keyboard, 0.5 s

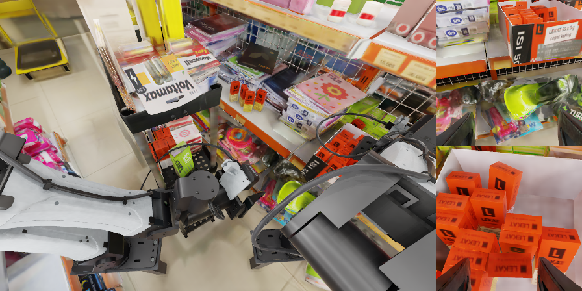R 449 408 305, 44 67 60, 77 7 -64, 50. L 101 416 210, 84 26 47, 49 1 -87, 65. Camera 546, 3 78 62, 100 -3 0

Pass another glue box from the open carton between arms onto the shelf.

R> f16 w2 k2 q1 j2 x3
